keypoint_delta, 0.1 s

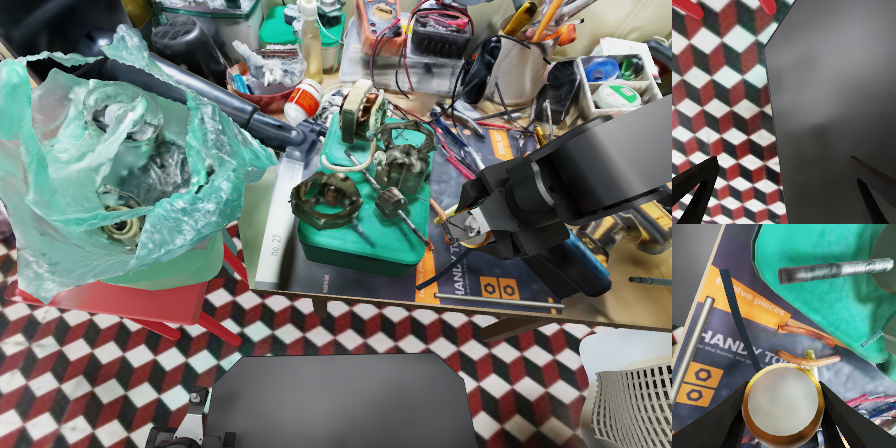R 189 348 194, -20 96 19, -37 -26 89, 51. L -251 713 -80, -11 98 15, 99 12 -9, 99. Base. Camera 424, 1 87 49, 100 -2 0

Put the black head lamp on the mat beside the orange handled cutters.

R502530487490490527519513456 L500500500500500500500500500
